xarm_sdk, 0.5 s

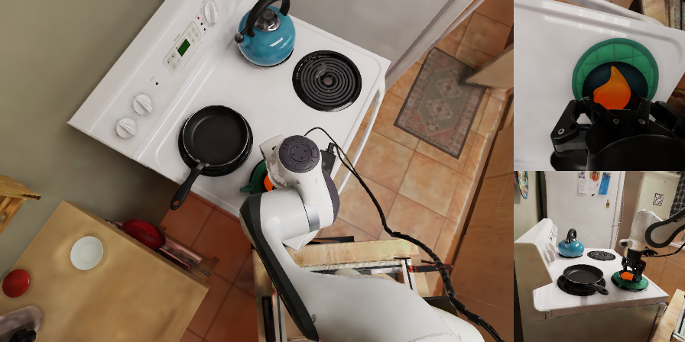R 350 217 27, 3 0 -100, -92 39 -3, 81. Camera 225 300 749, 22 -2 -97, -6 -100 1
arm.set_servo_cartesian([349.6, 216.8, 27.3, -178.5, 0.5, -113.2])
arm.set_gripper_position(775)

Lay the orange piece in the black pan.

arm.set_servo_cartesian([347.3, 215.1, 50.9, -178.7, 0.1, -113.3])
arm.set_gripper_position(612)
